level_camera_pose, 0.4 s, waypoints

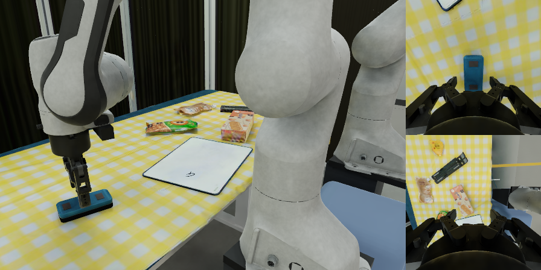R 222 95 1034, 0 100 3, 75 2 -66, 85. L -269 369 562, 0 100 0, 54 0 -84, 85. Camera 412, 0 38 93, 100 0 0
R555524509500600503575502434085 L433592391500600500554500416085

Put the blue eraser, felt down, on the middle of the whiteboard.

L432597391
